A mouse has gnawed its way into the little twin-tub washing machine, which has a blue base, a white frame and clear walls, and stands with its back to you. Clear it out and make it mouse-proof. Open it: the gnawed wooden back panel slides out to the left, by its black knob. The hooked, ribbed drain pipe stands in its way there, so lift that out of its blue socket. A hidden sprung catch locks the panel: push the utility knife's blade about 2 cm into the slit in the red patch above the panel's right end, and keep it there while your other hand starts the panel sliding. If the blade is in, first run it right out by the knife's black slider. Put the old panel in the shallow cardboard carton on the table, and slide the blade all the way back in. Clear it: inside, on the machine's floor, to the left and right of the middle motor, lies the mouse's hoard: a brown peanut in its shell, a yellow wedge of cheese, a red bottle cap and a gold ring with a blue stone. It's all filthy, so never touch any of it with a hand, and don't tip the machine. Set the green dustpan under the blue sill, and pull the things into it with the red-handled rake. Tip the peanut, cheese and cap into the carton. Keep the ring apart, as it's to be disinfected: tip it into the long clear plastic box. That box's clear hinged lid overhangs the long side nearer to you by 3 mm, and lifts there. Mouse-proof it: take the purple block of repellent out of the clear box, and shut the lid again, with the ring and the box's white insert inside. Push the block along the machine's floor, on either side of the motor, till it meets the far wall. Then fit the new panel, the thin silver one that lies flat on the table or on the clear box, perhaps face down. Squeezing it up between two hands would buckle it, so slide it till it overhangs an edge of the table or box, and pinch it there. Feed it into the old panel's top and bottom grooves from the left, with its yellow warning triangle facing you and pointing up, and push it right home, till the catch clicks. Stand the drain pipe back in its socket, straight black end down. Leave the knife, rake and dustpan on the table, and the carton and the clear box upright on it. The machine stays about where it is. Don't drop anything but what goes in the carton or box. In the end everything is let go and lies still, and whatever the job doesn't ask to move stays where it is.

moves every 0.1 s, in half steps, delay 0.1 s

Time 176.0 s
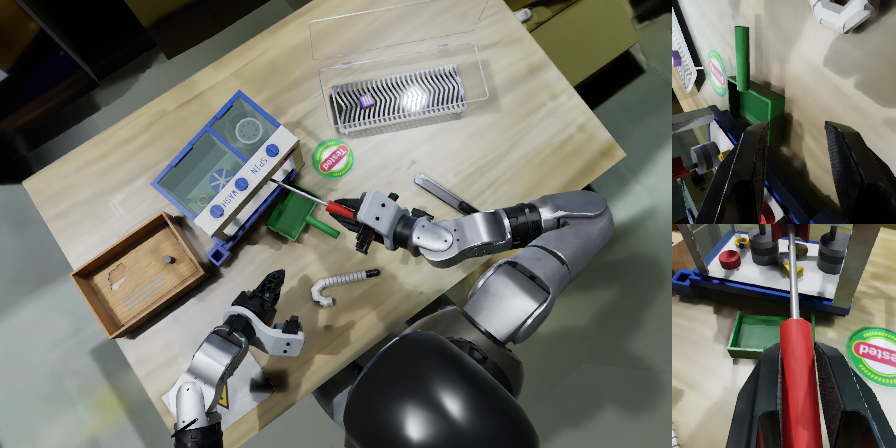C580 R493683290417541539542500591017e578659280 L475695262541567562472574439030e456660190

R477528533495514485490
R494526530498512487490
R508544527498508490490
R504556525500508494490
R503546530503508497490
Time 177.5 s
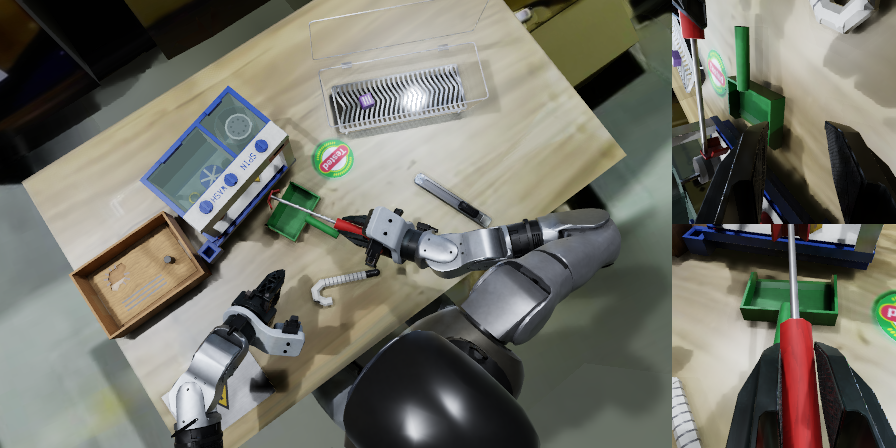C580 R498693284415541533538504593017e582660274 L475695262541567562472574439030e456660190

R528508499509496502490
R537496493509496502490
R528498499508498500490
R510500509508500500490
R503506514507502498490
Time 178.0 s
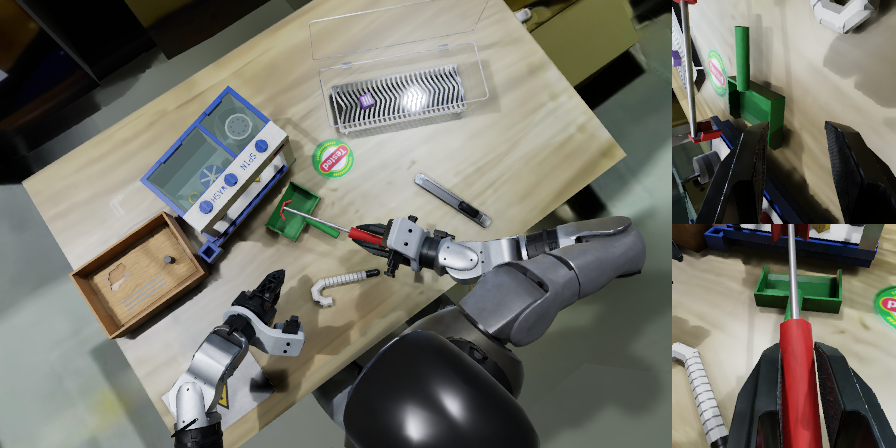C580 R503692280412536531534503594017e586655271 L475695262541567562472574439030e456660190

R506514514506502497490
R506514514504502496490
R508516512504502496490
R509520514504502493490
R509520514504502493490
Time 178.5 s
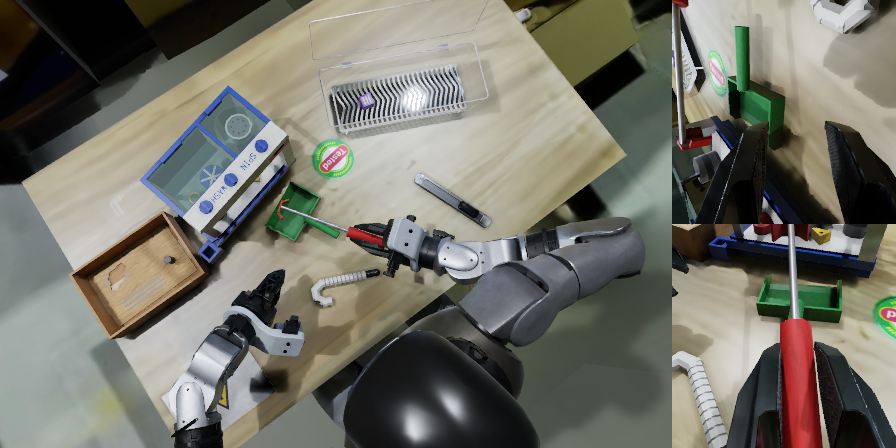C580 R502690280411534531533503594017e586655270 L475695262541567562472574439030e456660190

R509520514504502493490
R509520514504502493490
R509520514504502493490
R509520514504502493490
R511520515504502493490
R508514512503502494490
R503508508
R503506506
R503506506
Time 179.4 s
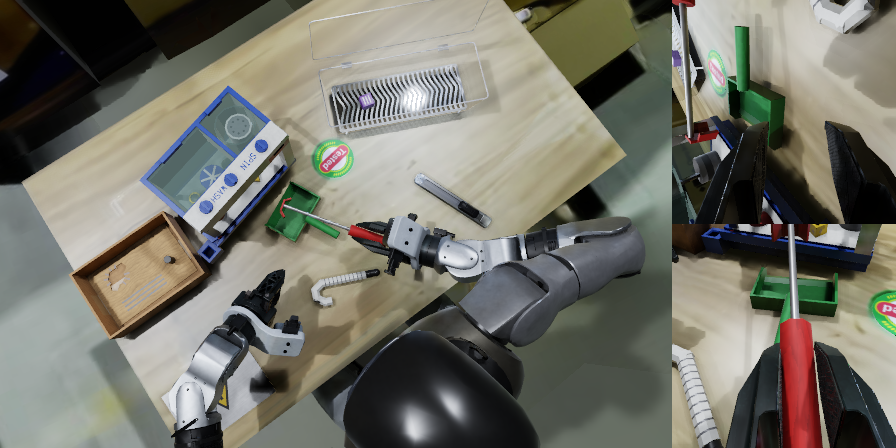C580 R503692281412535531534501594017e586655271 L475695262541567562472574439030e456660190

R503506506
R503506506
R503506506
R503506506
R503506506
R503506506
R503506506
R503506506
R503504503
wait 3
R499500499e495498512
R496500496499498501490e484490535
R498500496e477480552
